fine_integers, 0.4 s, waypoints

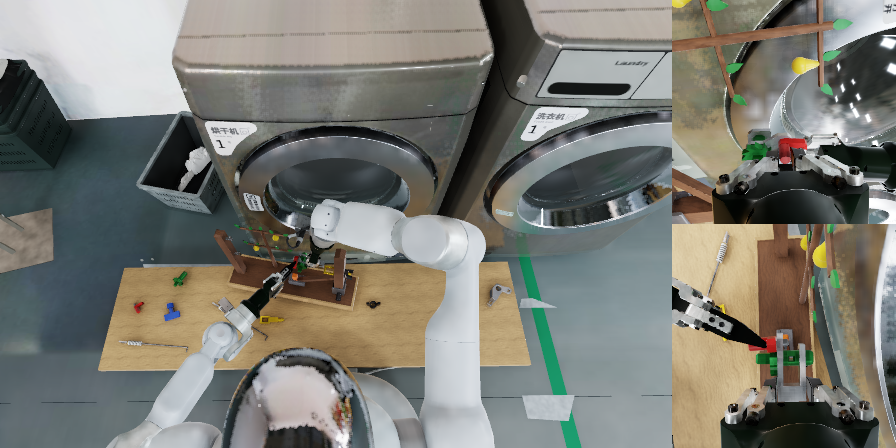R 523 50 345, 4 25 -97, 97 -25 -2, 30. L 501 99 373, 75 -66 -6, -1 -9 100, 12. Camera 41 -41 1491, 47 1 -88, -3 -100 -2
52344,4963,34496,-23362,-18130,-2737,2993,50110,9888,37312,15513,6329,7061,1244

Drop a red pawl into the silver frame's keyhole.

51892,5243,34492,-23275,-18111,-2672,0,49754,10275,36955,15556,6392,6987,0
